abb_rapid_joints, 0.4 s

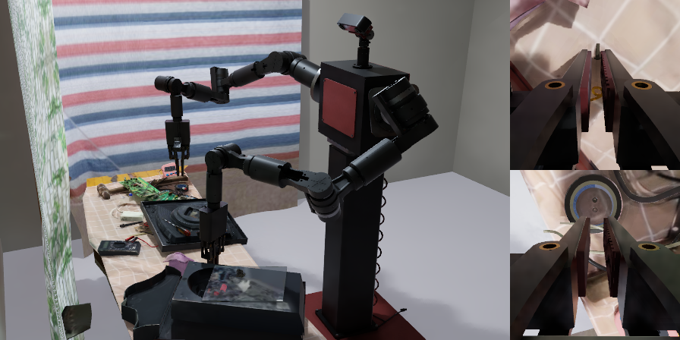R joints -73 39 99 -96 68 110 -40, 492 -443 76, -1 1 -100, 94 -34 -1, 10. L joints 29 75 -47 -62 -53 92 -4, 553 248 -1, 4 0 -100, -77 -64 -4, 7. Camera 936 1676 867, -32 -88 -34, -94 34 0
T_ROB_R: MoveAbsJ [-73.0,39.2,98.5,-96.1,67.7,110.2,-40.4], vmax, fine, tool0;
T_ROB_R: g_MoveTo 10.4;
T_ROB_L: MoveAbsJ [28.8,75.4,-47.5,-62.2,-53.0,91.8,-3.9], vmax, fine, tool0;
T_ROB_L: g_MoveTo 7.4;

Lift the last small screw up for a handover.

T_ROB_R: g_MoveTo 12.3;
T_ROB_L: MoveAbsJ [28.5,75.5,-47.5,-61.6,-53.4,92.0,-3.2], vmax, fine, tool0;
T_ROB_L: g_MoveTo 0.0;
